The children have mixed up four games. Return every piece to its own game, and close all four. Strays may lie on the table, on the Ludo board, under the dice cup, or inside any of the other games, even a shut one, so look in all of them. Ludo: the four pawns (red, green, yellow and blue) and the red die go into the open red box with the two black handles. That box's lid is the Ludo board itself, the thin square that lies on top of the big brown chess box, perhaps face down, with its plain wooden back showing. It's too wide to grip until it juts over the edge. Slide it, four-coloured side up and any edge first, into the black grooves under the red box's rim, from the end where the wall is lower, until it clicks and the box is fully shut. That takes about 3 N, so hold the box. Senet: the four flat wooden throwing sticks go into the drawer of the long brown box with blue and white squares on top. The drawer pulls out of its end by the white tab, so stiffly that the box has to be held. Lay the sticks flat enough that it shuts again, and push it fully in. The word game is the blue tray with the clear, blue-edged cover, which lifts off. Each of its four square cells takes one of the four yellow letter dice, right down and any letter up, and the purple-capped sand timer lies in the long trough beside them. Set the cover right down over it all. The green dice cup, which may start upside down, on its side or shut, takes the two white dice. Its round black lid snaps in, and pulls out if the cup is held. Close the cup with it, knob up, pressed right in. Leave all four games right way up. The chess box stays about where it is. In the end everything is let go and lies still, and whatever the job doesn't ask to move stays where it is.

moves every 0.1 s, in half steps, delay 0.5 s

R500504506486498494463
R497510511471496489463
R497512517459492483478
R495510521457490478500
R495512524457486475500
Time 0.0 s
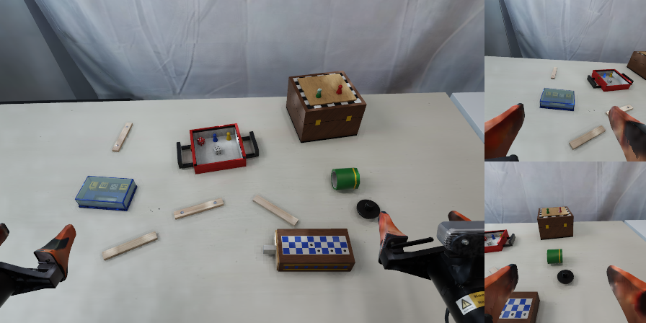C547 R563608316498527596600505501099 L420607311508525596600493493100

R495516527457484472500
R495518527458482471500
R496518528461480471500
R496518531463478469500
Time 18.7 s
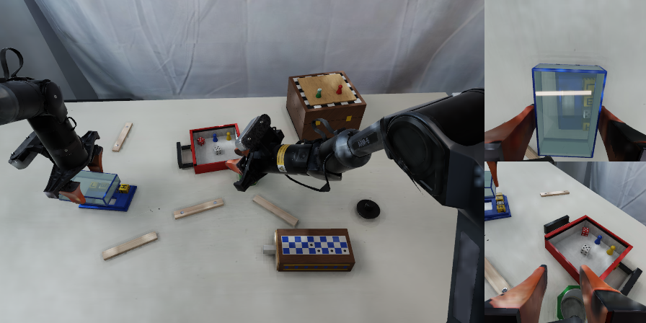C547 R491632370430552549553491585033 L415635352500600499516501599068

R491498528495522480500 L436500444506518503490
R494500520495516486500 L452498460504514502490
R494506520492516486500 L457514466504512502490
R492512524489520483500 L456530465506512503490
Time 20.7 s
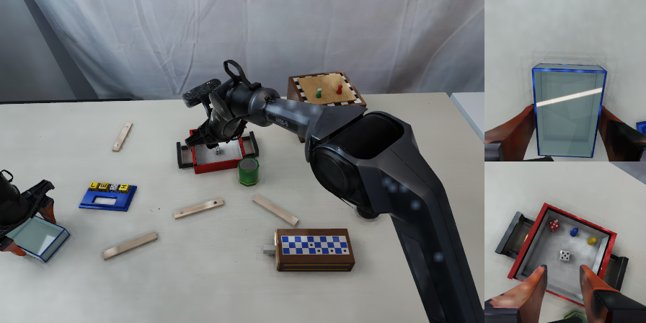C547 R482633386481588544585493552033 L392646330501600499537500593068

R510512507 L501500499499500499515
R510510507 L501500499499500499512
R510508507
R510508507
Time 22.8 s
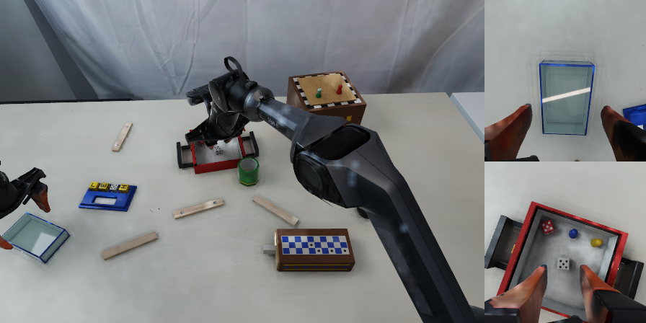C547 R481640390482593533588500547033 L391637330500600500538500593081

R487514507506504503500 L500496497
R489514505 L500496497
R490516504
R491512503
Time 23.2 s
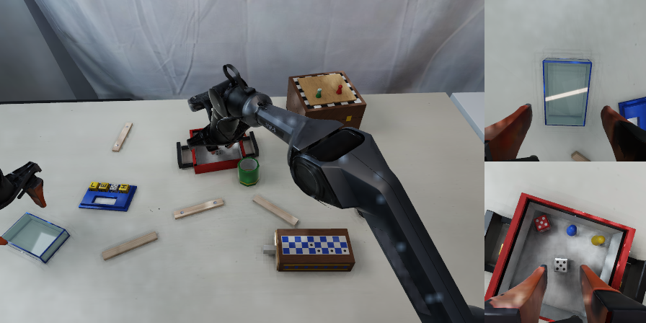C547 R482644390484593532589500546033 L392633330501600500538500593081

R493508501
R492504500
R492502500
R492502500
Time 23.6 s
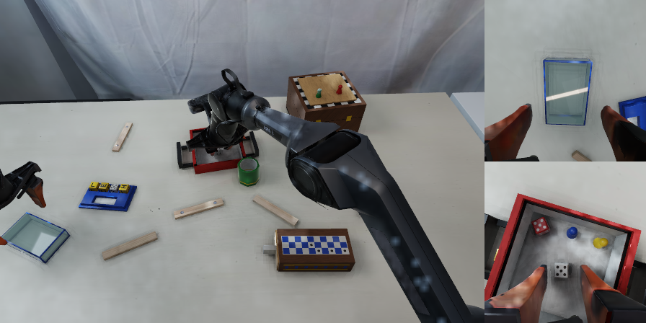C547 R481646391484593534590500545033 L392633330501600500538500593081

R492500500
R494502500
R497502500
hold
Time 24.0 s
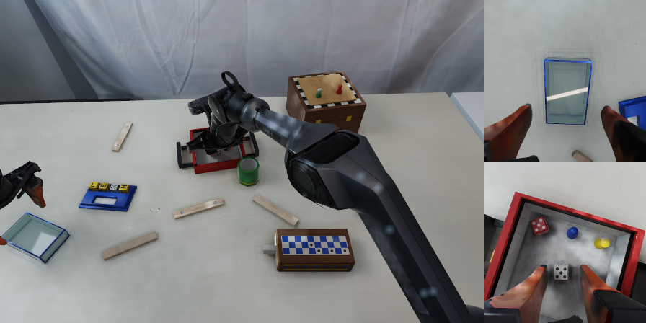C547 R481647391484593534590500544033 L392632330501600499538500593081

R500504497
hold
hold
hold
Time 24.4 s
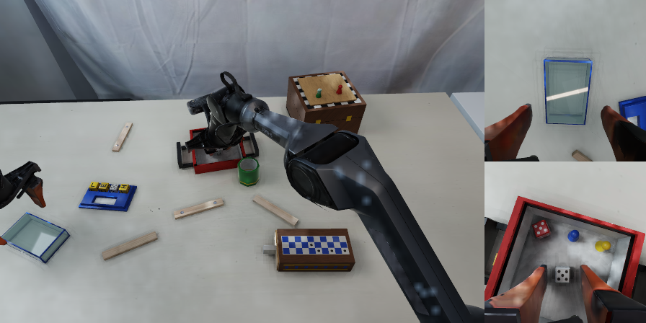C547 R480647391483592535590500544033 L392632330501600500538500593081

hold
R500500500500500500467
R500500500500500500467
R500500500500500500483
